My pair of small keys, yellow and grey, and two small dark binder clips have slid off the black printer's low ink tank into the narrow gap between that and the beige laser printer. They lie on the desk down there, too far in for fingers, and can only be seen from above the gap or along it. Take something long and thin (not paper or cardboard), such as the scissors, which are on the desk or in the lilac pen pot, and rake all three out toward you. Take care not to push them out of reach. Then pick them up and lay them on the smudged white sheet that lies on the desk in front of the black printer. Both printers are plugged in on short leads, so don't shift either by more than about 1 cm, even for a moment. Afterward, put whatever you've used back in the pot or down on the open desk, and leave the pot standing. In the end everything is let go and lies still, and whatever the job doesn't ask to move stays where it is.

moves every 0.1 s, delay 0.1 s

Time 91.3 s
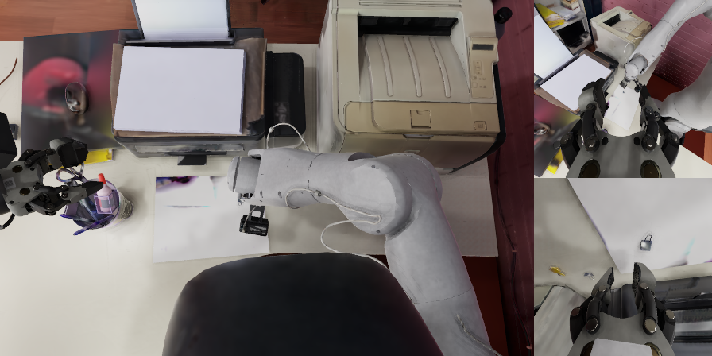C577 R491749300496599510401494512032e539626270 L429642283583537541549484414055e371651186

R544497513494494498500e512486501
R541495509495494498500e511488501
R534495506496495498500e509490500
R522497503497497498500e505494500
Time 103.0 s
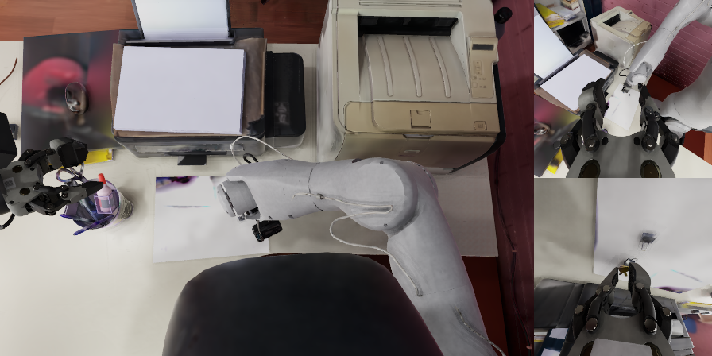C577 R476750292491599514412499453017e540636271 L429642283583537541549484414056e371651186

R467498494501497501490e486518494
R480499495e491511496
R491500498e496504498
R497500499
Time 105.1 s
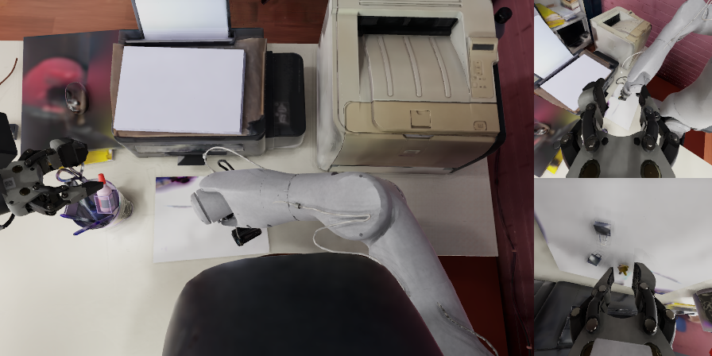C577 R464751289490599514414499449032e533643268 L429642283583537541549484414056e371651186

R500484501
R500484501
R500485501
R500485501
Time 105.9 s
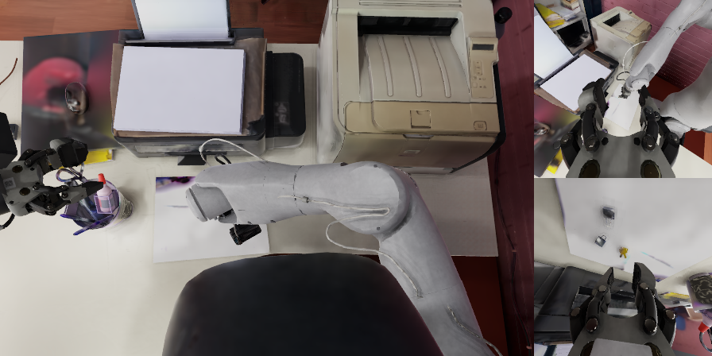C577 R464739289490599514414499449033e536635270 L429642283583537541549484414056e371651186

R500486501
R500492501
R500497501
hold
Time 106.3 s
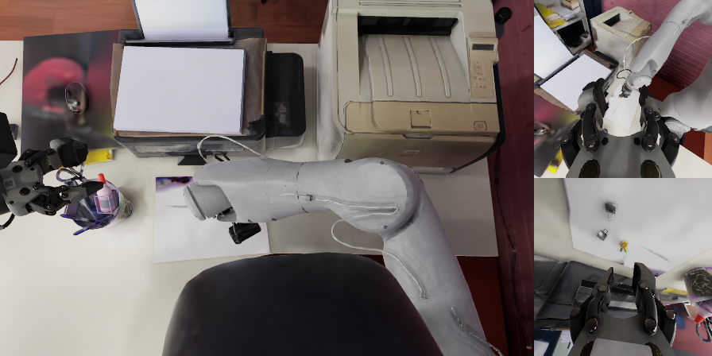C577 R464736289490599514414499449032e537633270 L429642283583537541549484414056e371651186

hold
hold
hold
hold
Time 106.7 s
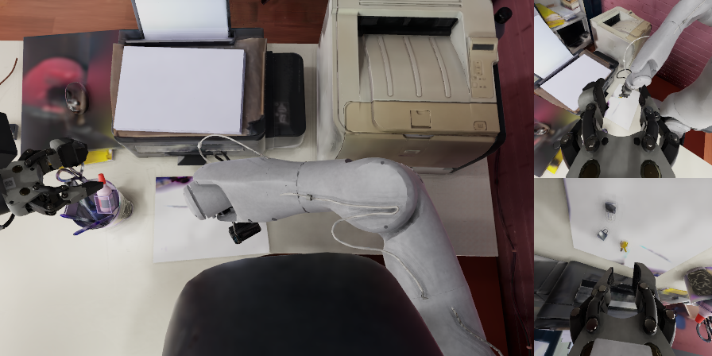C577 R464736289490599514414499449033e537633270 L429642283583537541549484414056e371651186

hold
hold
hold
hold
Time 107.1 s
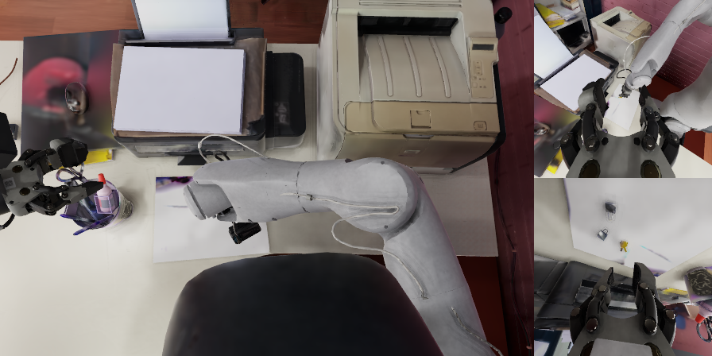C577 R464736289490599514414499449032e537633270 L429642283583537541549484414056e371651186

hold
hold
hold
hold
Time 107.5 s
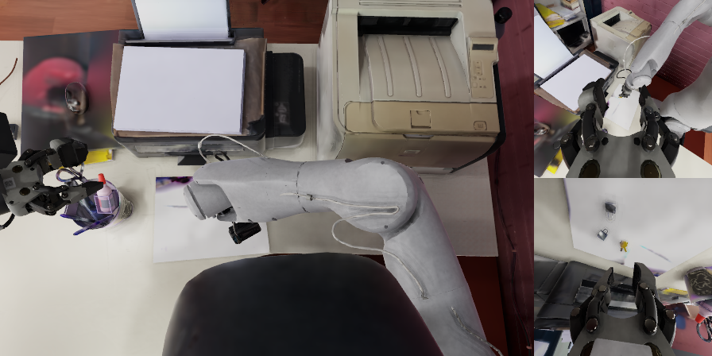C577 R464736289490599514414499449032e537633270 L429642283583537541549484414056e371651186

done
